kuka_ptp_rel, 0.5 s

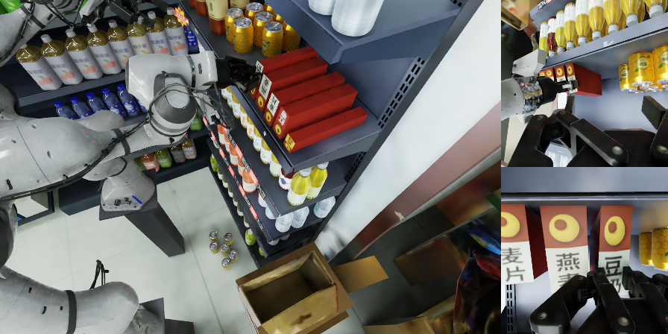R joints -47 -32 81 -110 -32 166 66, 524 237 72, 93 21 -31, -22 98 1, 26. L joints -12 -76 31 -133 -1 112 35, 287 423 158, 77 -37 -52, 43 90 -1, 88. Camera 353 -344 545, 13 52 -85, 97 -24 0

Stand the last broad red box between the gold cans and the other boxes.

R: PTP_REL {A1 4.21, A2 -0.81, A3 -3.97, A4 -2.48, A5 0.08, A6 0.57, A7 0.21}
R: GRIP(39.8)
